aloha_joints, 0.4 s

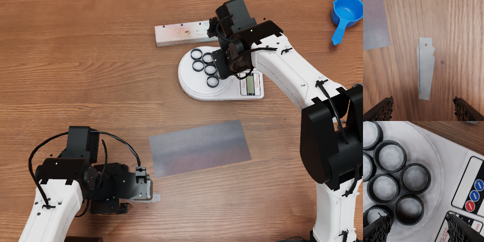R joints 23 122 97 -45 0 0, 461 -70 73, 31 10 -95, 36 -93 2, 42. L joints -3 64 31 -56 23 87, 144 177 71, 0 -39 -92, -100 0 0, 49. Camera 21 46 901, 33 1 -94, -2 -100 -1
[-0.047, 1.121, 0.546, -0.980, 0.397, 1.514, 0.56, 0.401, 2.131, 1.689, -0.779, 0.007, 0.008, 0.48]

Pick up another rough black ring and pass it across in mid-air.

[-0.047, 1.121, 0.546, -0.980, 0.395, 1.514, 0.56, 0.179, 1.885, 1.358, -0.813, 0.014, -0.065, 0.54]
